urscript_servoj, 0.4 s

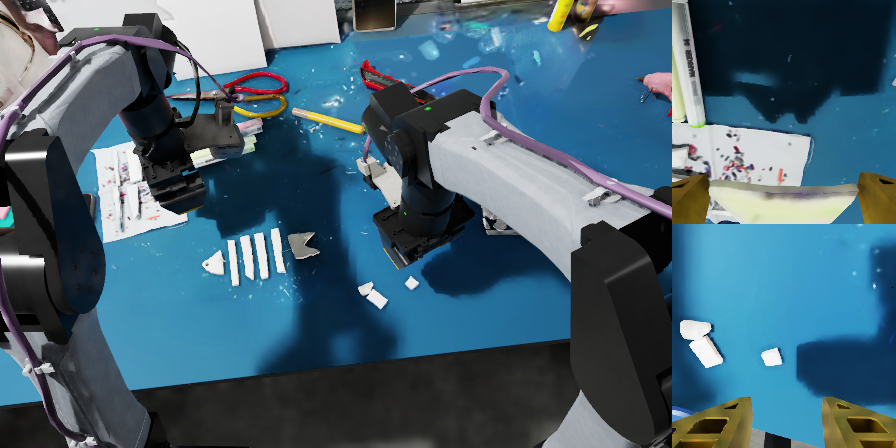R joints 28 103 74 -63 0 -3, 278 -83 79, -3 -2 -100, 52 -85 0, 30. L joints 1 116 90 -64 -1 67, 382 241 78, 0 2 -100, -91 -41 -1, 70. Camera 0 -5 719, 44 4 -90, 2 -100 -3
servoj([0.4892, 1.8034, 1.2883, -1.0923, 0.0011, -0.0607]) # right
rq_move(172) # right
servoj([0.0170, 2.0200, 1.5760, -1.1241, -0.0160, 1.1650]) # left
rq_move(63) # left

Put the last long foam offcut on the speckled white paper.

servoj([0.6205, 1.7328, 1.2236, -1.0678, 0.0018, -0.1459]) # right
rq_move(169) # right
servoj([0.1210, 2.1330, 1.5912, -1.0446, -0.0089, 1.3946]) # left
rq_move(75) # left
